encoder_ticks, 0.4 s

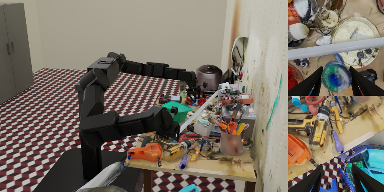R joints -40 66 22 -80 -79 60 78, 543 -417 161, 35 38 -86, 86 -49 14, 53. L joints 61 -51 -60 81 79 0 -71, 649 299 82, 29 -28 -92, -42 -89 14, 48. Torso joints 200. Base. Camera 616 -1666 818, -15 93 -34, 99 16 0
1592,2795,2302,1135,1144,2733,2935,53,2742,1473,1361,2968,2950,2049,1238,48,200,0,0,2048

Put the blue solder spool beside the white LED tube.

1592,2795,2302,1135,1144,2733,2935,54,2746,1468,1365,2969,2952,2050,1238,5,200,0,0,2048
